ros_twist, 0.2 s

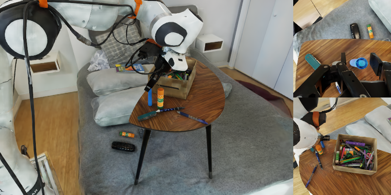R 562 46 106, -31 37 -88, 79 61 -2, 42. Camera 146 -535 557, 46 67 -58, 81 -58 -2

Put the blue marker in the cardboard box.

twist: {linear: {x: 0.000, y: 0.000, z: 0.000}, angular: {x: 0.00, y: 0.01, z: 0.00}}
gripper: {position: 0.042}
